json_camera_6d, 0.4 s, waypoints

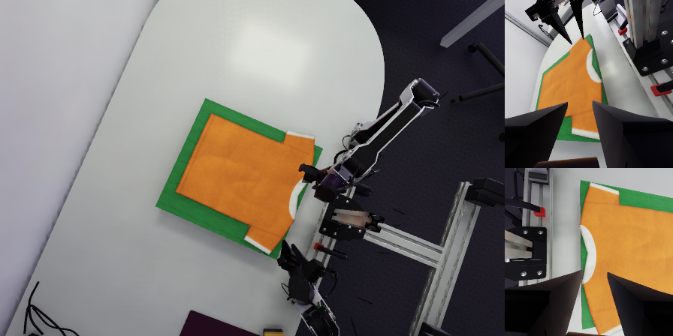R 184 51 1049, -38 23 89, -86 -44 -25, 39. L 114 243 1014, -21 -68 70, 65 44 62, 39. Camera 1222, 1 -10 -100
{"right": {"position": [0.184, 0.051, 1.049], "rotation": [-0.331, 0.868, -0.369, -0.863, -0.437, -0.254], "gripper": 0.039}, "left": {"position": [0.114, 0.243, 1.014], "rotation": [0.734, -0.583, -0.350, 0.647, 0.441, 0.622], "gripper": 0.039}}

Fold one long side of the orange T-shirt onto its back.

{"right": {"position": [0.185, 0.045, 1.024], "rotation": [-0.330, 0.848, -0.415, -0.875, -0.439, -0.202], "gripper": 0.039}, "left": {"position": [0.113, 0.243, 1.014], "rotation": [0.735, -0.582, -0.347, 0.645, 0.444, 0.622], "gripper": 0.039}}
